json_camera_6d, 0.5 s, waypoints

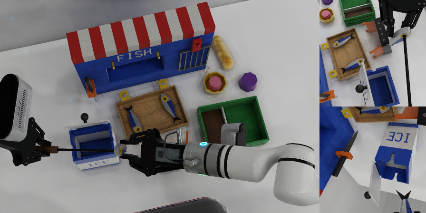R -64 84 833, -85 -5 52, -3 100 4, 22. L -226 81 821, 38 31 87, -5 95 -32, 14. Camera 1032, 0 -33 -95
{"right": {"position": [-0.064, 0.084, 0.833], "rotation": [0.519, -0.014, 0.854, -0.034, 0.999, 0.037], "gripper": 0.022}, "left": {"position": [-0.226, 0.081, 0.821], "rotation": [0.925, -0.080, -0.371, -0.047, 0.946, -0.321], "gripper": 0.014}}

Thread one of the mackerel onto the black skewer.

{"right": {"position": [-0.078, 0.084, 0.835], "rotation": [0.519, -0.014, 0.854, -0.034, 0.999, 0.037], "gripper": 0.010}, "left": {"position": [-0.226, 0.082, 0.821], "rotation": [0.925, -0.079, -0.372, -0.048, 0.946, -0.320], "gripper": 0.000}}
